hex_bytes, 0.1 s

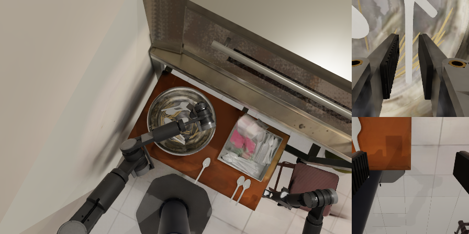R 455 1389 -271, -10 98 -19, 88 0 -47, 72. L 109 1480 136, 0 100 1, 65 -1 76, 18. Camera 1517, 1 100 8, 100 -1 0

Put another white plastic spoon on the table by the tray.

80080080080080080000C80D7FA821800800800BFD
